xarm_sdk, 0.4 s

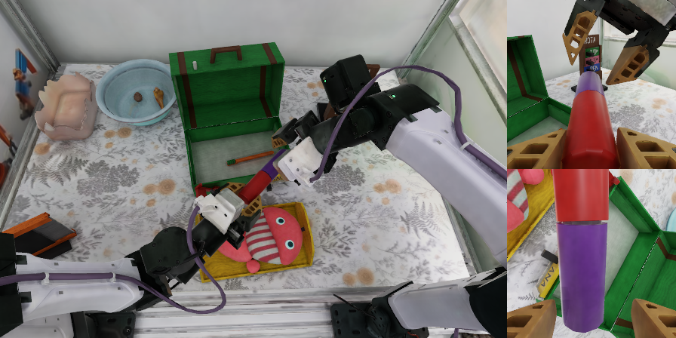R 298 -107 204, 16 54 -82, 60 61 52, 49. L 221 -27 189, 73 -68 0, -68 -73 0, 32. Camera -5 1 702, 48 -7 -88, -4 -100 6
right.set_servo_cartesian([298.2, -106.7, 204.3, 147.6, -13.0, 143.6])
right.set_gripper_position(451)
left.set_servo_cartesian([220.5, -26.5, 188.9, -84.3, -89.8, -138.6])
left.set_gripper_position(295)

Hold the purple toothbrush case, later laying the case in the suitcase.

right.set_servo_cartesian([296.9, -97.0, 184.5, 149.0, -13.2, 143.4])
right.set_gripper_position(461)
left.set_servo_cartesian([220.4, -26.4, 188.9, -79.8, -89.9, -143.2])
left.set_gripper_position(0)
